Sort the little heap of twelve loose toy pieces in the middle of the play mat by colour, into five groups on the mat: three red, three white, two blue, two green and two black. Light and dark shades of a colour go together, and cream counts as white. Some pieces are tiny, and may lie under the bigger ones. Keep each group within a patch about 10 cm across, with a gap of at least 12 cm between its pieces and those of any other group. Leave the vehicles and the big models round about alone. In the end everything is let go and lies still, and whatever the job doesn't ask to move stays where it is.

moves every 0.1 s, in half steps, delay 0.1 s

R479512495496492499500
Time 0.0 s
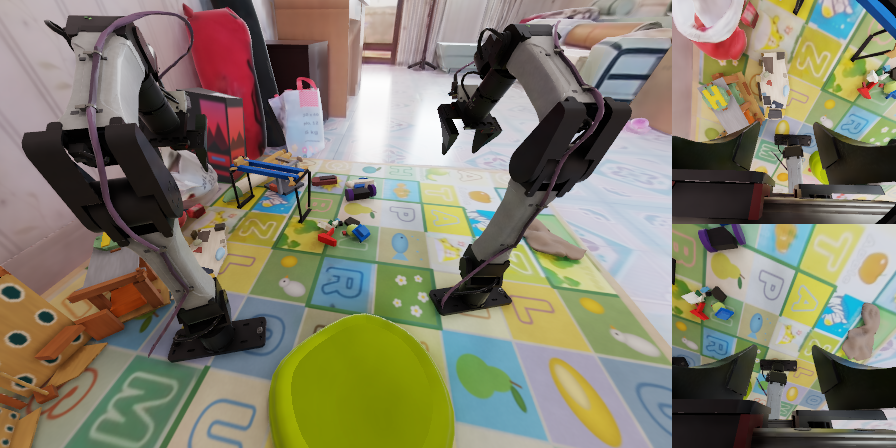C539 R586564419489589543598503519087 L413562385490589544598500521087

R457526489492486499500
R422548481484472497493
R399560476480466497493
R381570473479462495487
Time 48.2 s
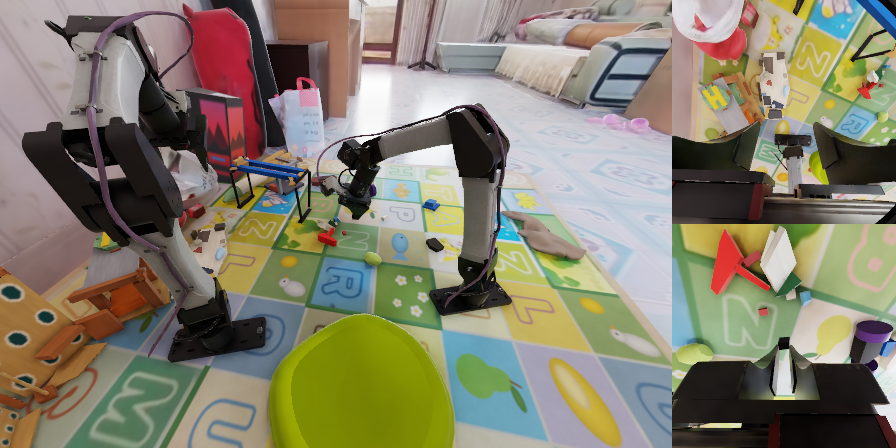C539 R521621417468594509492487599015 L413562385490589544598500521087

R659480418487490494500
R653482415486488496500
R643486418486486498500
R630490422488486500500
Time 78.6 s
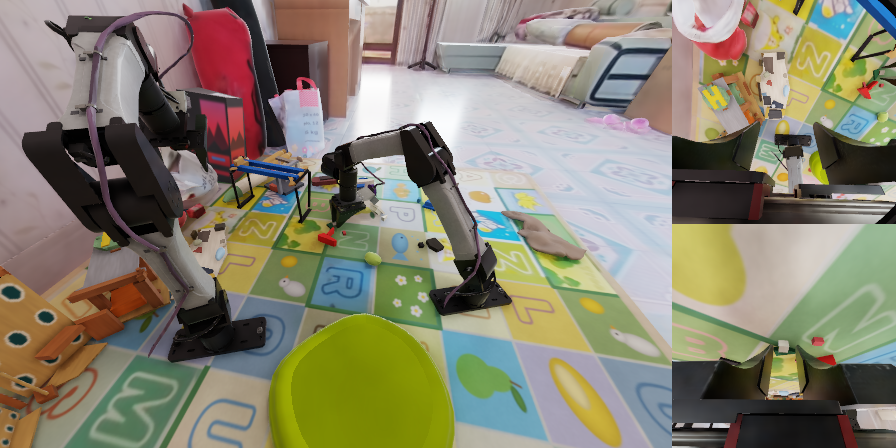C539 R504633422501600499540499408035 L413562385490589544598500521087

R496508501
R496508499
R496508499
R498508500
R500508500
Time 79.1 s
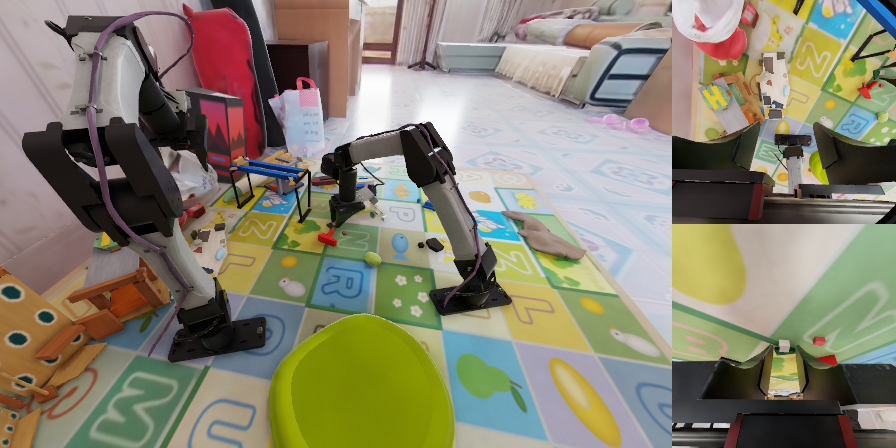C539 R503633422500600499540499408035 L413562385490589544598500521087

R502508500
R502508500498500498495
R502506500498500498495
R502504500500500500493
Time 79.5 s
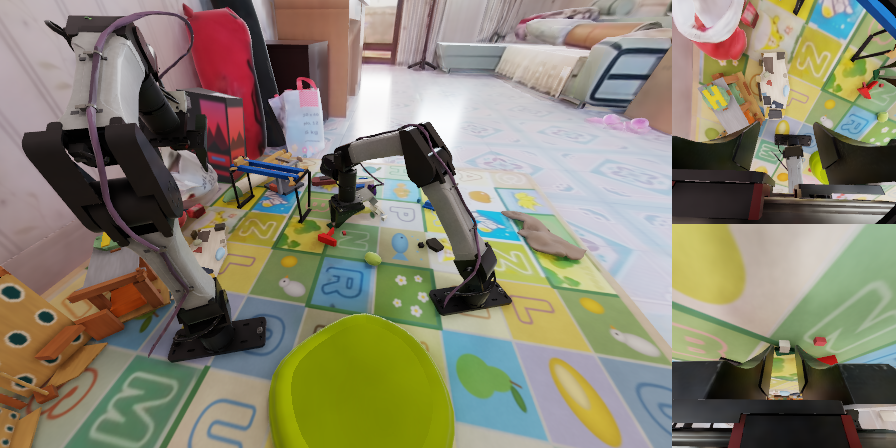C539 R503634422500600499539499408032 L413562385490589544598500521087

R502498502500500500493
R500496502502500500493
R500494502502500500493
R500494502502500500493
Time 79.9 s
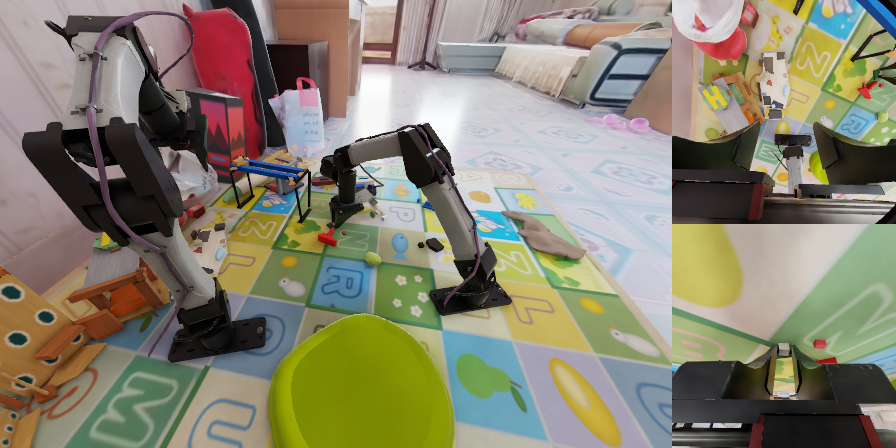C539 R503635421501600499539498408022 L413562385490589544598500521087

R500496502502500500493
R500494502502500500493
R500496502500500500494
R500496502500500500494
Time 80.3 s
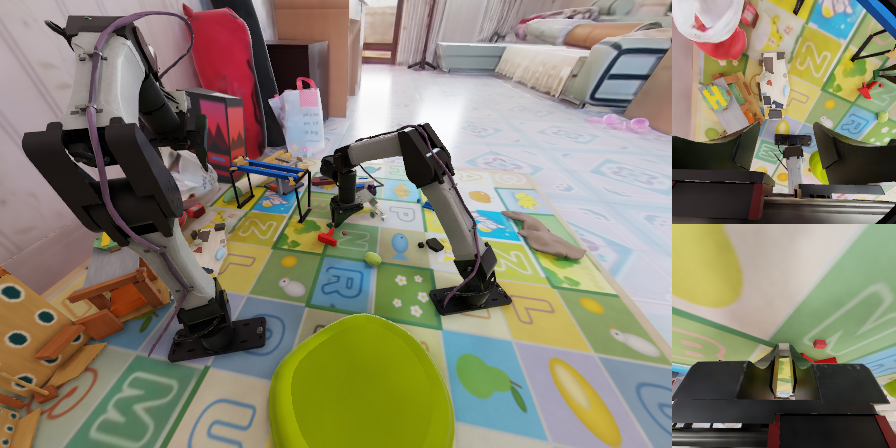C539 R503635421501600499539498408015 L413562385490589544598500521087

R500496502502500500495
R500496502502500500495
R500496502500500500506
R500496502
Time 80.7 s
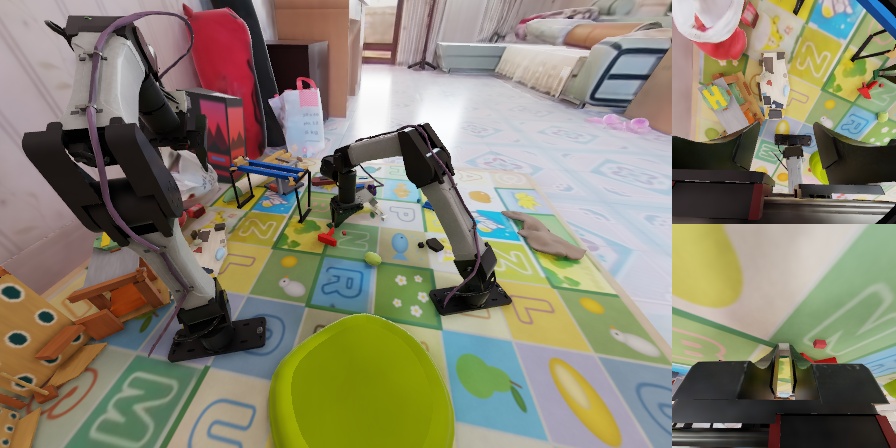C539 R503635421501600499539498408015 L413562385490589544598500521087

R500474502
R502450500
R519416507
R539394508
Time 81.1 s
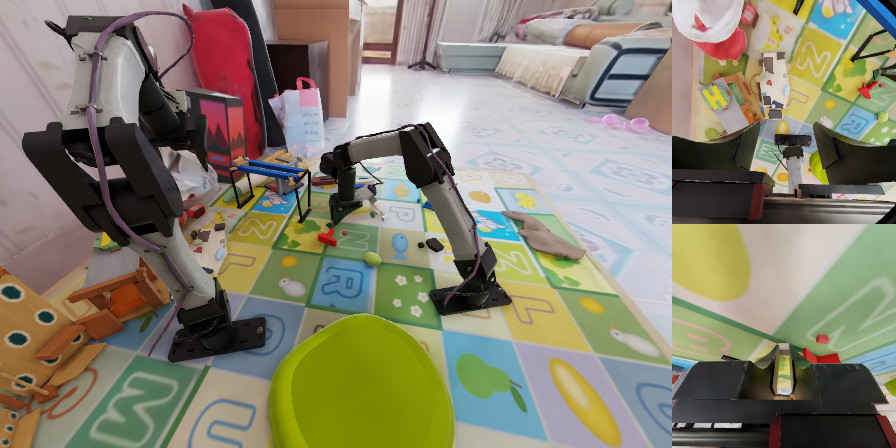C539 R502632423500600500539500408015 L413562385490589544598500521087

R586400520
R628410535
R659434546
R667458545496492497500
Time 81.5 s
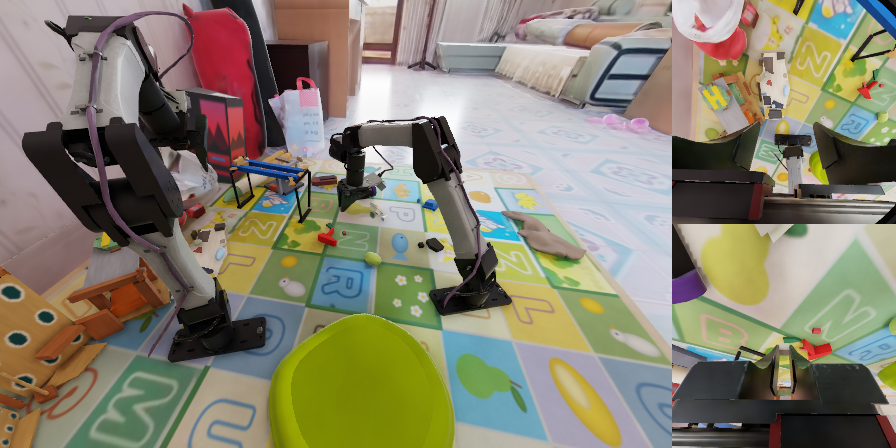C539 R512620429499600500536501407015 L413562385490589544598500521087

R658484537496488497500
R647494534496484497500
R631500531498484500500
R616502535502484502500
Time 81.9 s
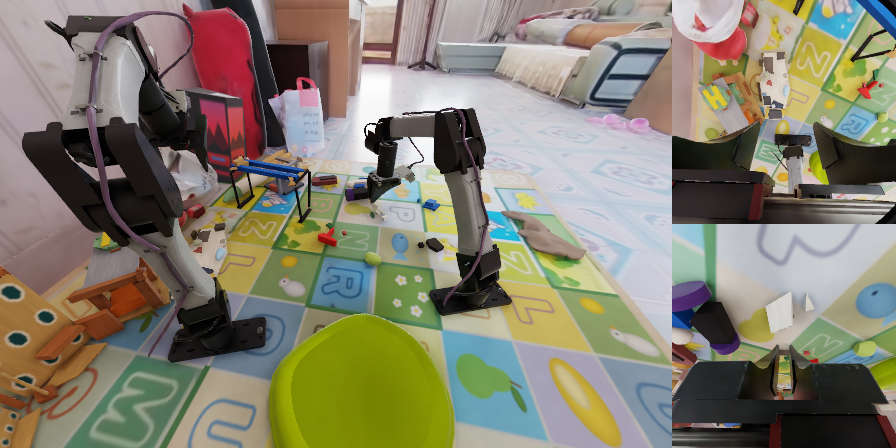C539 R538619438501600497533497406015 L413562385490589544598500521087

R587522526504484503500
R561540522506484503500
R530554513508486503500
R511558510508486503500
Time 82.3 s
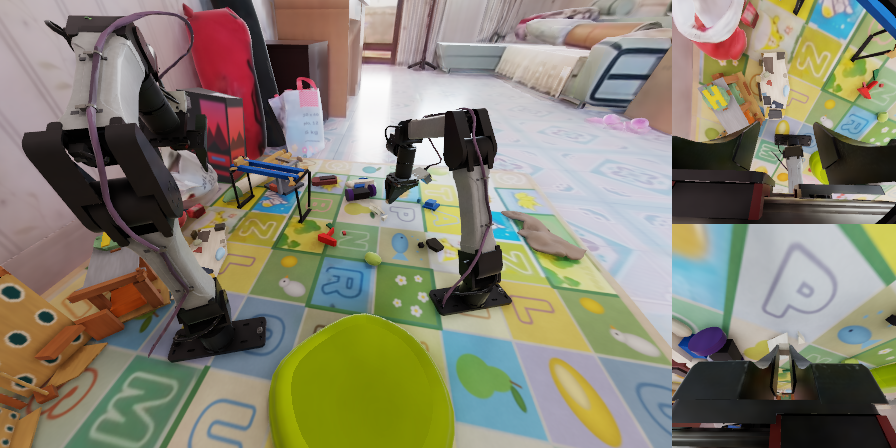C539 R553625442501600496535495406015 L413562385490589544598500521087

R500552510508490503500
R500544512508492503500
R500536510506492503500
R501532504502494500500
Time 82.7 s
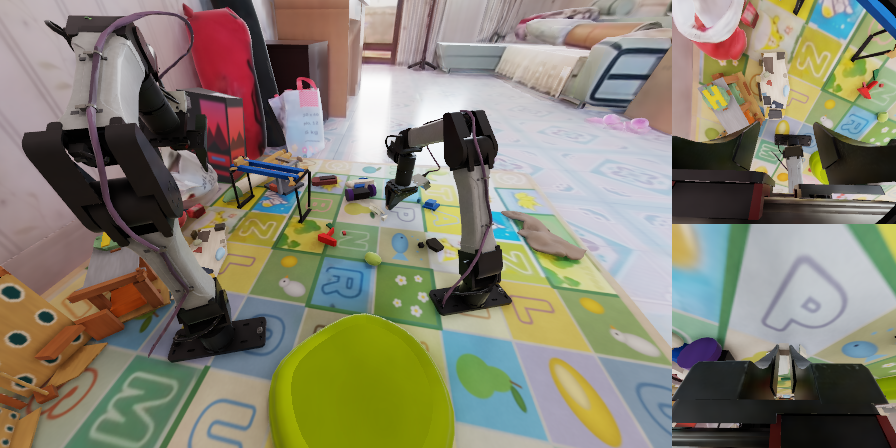C539 R553631443500600498537498407014 L413562385490589544598500521087

R500524502500494500500
R502522498498494500500
R505522497
R505522497496494499500
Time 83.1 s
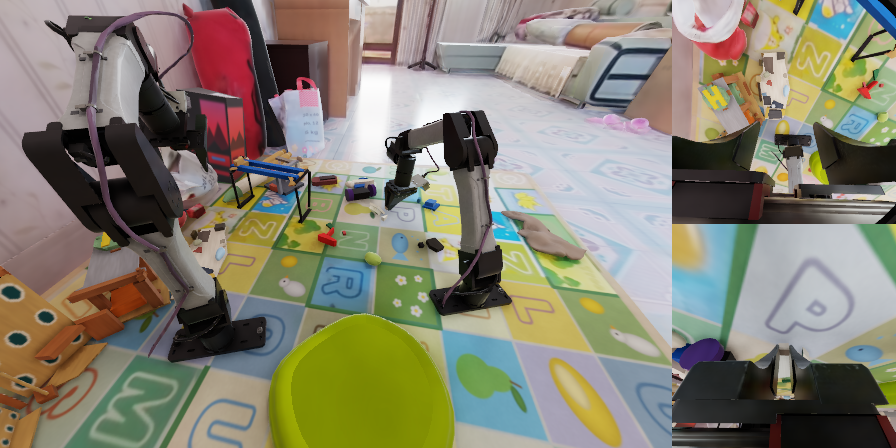C539 R553632444500600500537500407014 L413562385490589544598500521087

R505522495496494499500
R505522495496494499500
R503518496
R501512496
R500504498500498500517
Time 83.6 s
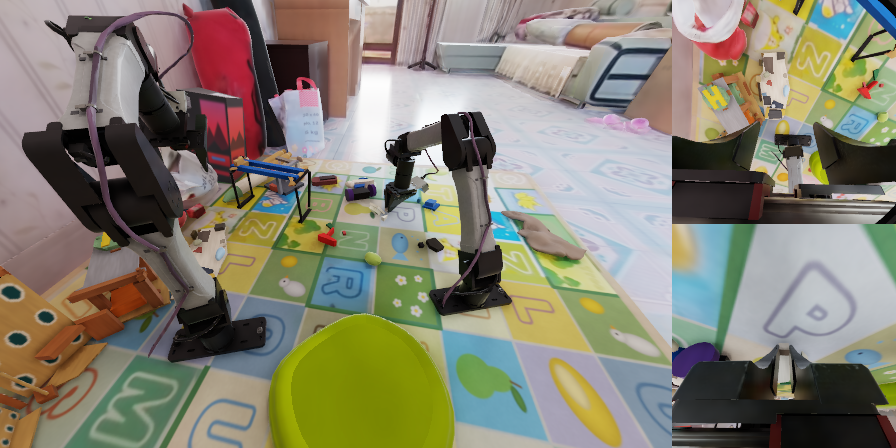C539 R553634443500600499540499408014 L413562385490589544598500521087

R500500498500500500517
R500498500500500500512
hold
R500496500
